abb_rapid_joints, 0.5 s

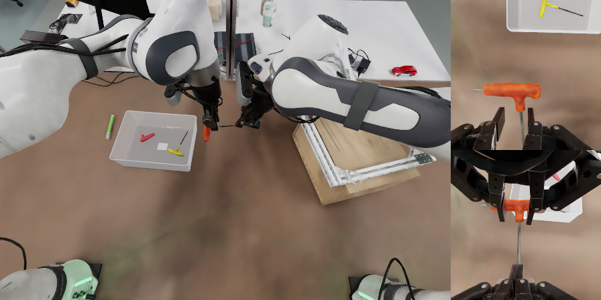R joints 24 17 15 -100 24 127 -68, 493 -35 301, -7 44 -89, 100 8 -4, 4. L joints -41 26 -2 -79 -11 103 -128, 485 44 311, -14 -13 -98, 99 -2 -14, 32. Camera 128 -5 864, 43 2 -90, 4 -100 0
T_ROB_R: MoveAbsJ [24.4,16.6,15.2,-100.2,23.6,127.4,-68.0], vmax, fine, tool0;
T_ROB_R: g_MoveTo 3.6;
T_ROB_L: MoveAbsJ [-40.8,26.1,-1.6,-79.4,-10.9,102.9,-128.2], vmax, fine, tool0;
T_ROB_L: g_MoveTo 32.1;

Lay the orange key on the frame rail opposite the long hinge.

T_ROB_R: MoveAbsJ [17.9,8.8,13.3,-109.2,27.9,124.5,-79.2], vmax, fine, tool0;
T_ROB_R: g_MoveTo 0.3;
T_ROB_L: MoveAbsJ [-37.8,26.4,-2.7,-86.8,-1.5,106.1,-94.9], vmax, fine, tool0;
T_ROB_L: g_MoveTo 27.0;
